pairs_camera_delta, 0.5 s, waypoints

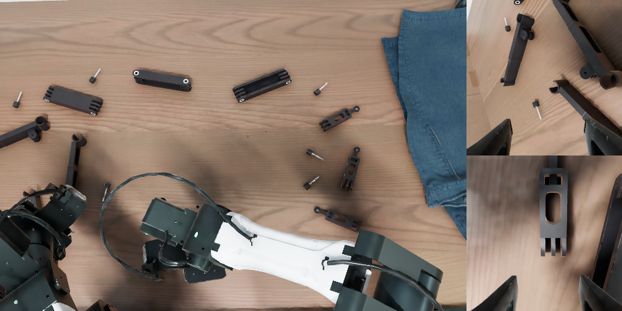R -66 192 835, -16 38 91, -18 -92 35, 42. L -348 97 788, -35 -40 85, 60 60 53, 52. Camera 907, -2 -34 -94

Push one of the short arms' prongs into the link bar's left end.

R: position x=-9 y=-5 z=-7 rotation rx=+0.5 ry=-2.1 rz=+0.2 grip=-1 | L: rotation rx=+0.0 ry=+0.0 rz=-0.1 grip=-1
